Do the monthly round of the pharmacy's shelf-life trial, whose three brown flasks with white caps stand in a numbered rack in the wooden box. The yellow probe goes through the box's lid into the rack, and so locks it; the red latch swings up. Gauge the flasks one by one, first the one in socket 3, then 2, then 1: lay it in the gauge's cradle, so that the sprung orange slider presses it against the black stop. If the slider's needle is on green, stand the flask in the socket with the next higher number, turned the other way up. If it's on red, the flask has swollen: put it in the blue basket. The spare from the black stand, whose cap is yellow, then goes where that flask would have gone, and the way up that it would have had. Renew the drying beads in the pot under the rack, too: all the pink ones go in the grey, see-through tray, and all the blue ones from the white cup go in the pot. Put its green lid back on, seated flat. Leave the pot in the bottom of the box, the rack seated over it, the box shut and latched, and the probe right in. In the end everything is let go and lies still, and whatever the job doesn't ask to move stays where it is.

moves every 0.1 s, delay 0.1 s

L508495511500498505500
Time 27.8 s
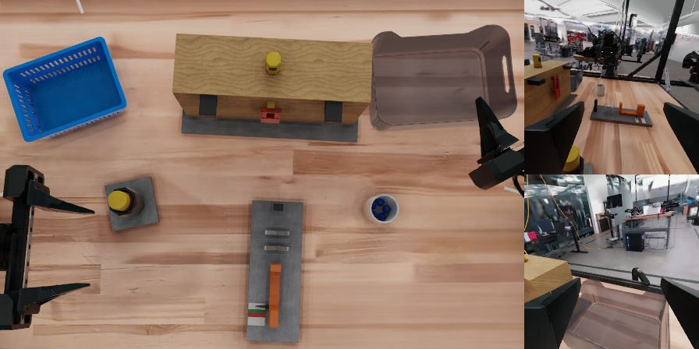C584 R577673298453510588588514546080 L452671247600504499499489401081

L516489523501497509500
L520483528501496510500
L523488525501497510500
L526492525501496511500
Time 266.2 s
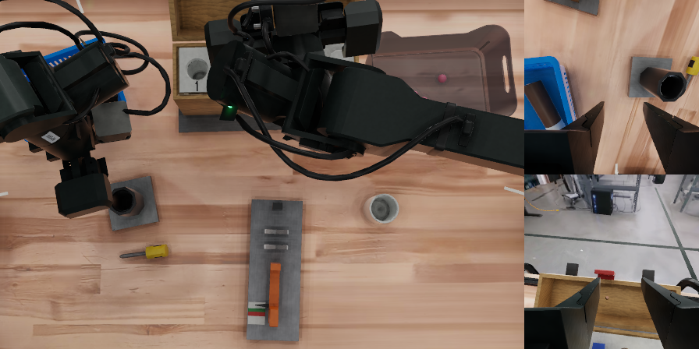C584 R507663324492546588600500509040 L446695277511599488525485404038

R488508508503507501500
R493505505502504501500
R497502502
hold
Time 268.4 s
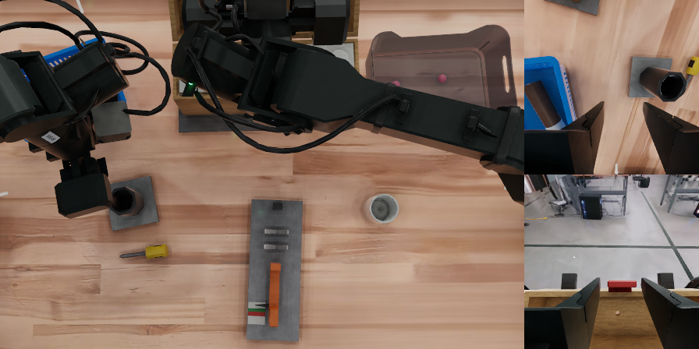C584 R503669331498543590600501502040 L446695277511599488525485404038

R500503503
R499503503
R500502502
R500501500500500500495
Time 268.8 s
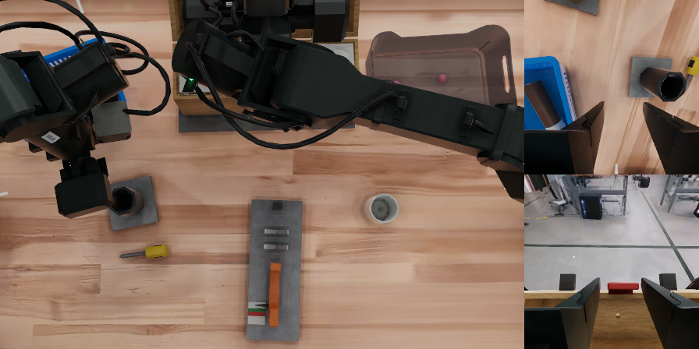C584 R503670333498543590600500502040 L446695277511599488525485404038

R500501500500500500495
R500501500499500500494
R500500499499500500494
R500500500500500500494
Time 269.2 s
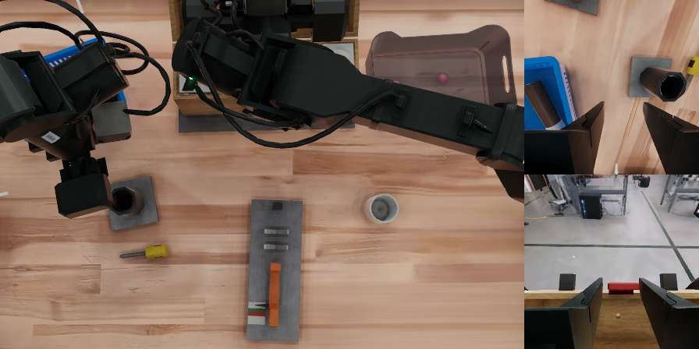C584 R503670332498544590600500502033 L446695277511599488525485404038

R500500500500500500494
R500500500500500500494
R500500500500500500494
R500500500500500500494
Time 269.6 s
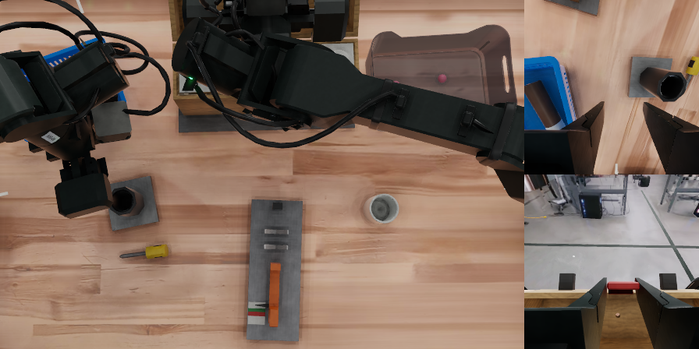C584 R503670333498544590600500502026 L446695277511599488525485404038

R500500500500500500495
R500500500500500500495
R500500500500500499507
hold
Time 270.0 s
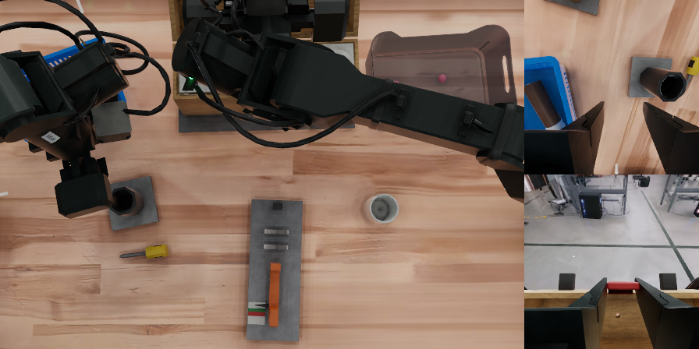C584 R503670333498544590600500502026 L446695277511599488525485404038

hold
hold
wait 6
R500494491498500501500
R501488483496500500500
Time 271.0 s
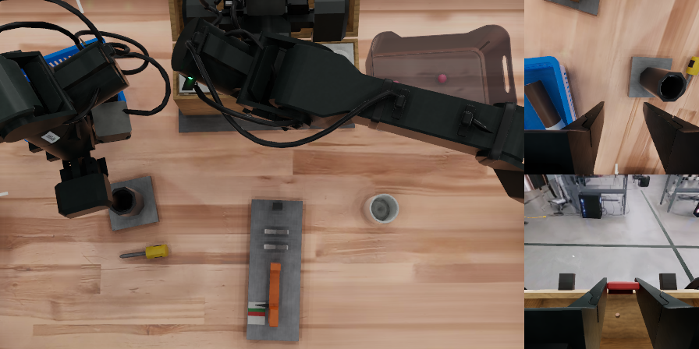C584 R503670332498544590600500502026 L446695277511599488525485404038

R499488481496500501500
R499492483
R500495485499500500500
R500496484498499500500
